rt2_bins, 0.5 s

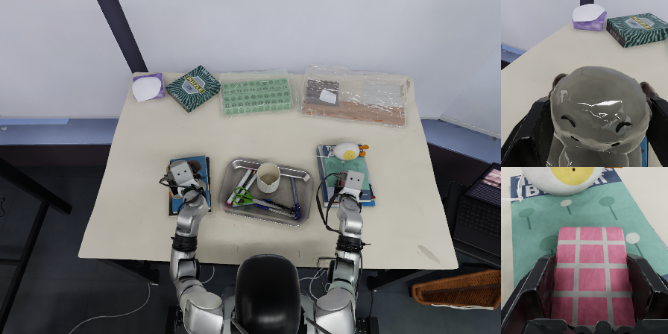R 425 -271 60, 81 -23 -54, -27 -96 0, 50. L 425 270 146, 84 43 -33, 45 -89 -1, 62. Camera -29 23 1052, 45 3 -89, 2 -100 -2

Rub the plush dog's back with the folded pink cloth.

0 128 127 128 128 128 128 233 128 128 118 129 127 129 183
